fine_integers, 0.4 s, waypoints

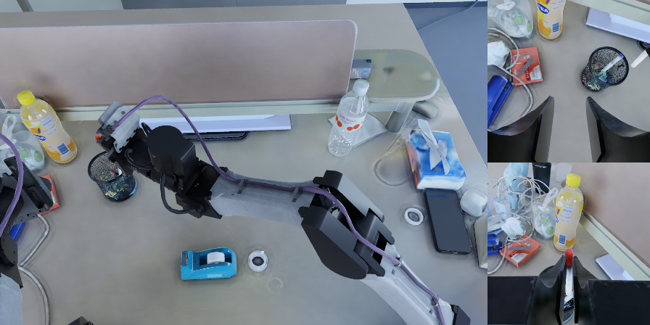R 366 302 204, 52 85 7, 84 -53 13, 7. L 265 405 208, 90 15 -41, 23 -96 15, 36. Camera -78 43 762, 56 -2 -82, -4 -100 0
36573,30155,20424,-15034,-9800,-17425,685,26514,40497,20837,26013,4339,17028,3589

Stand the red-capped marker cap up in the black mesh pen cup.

36485,31089,21068,-14231,-10106,-17629,0,26522,40491,20847,26007,4336,17031,3558
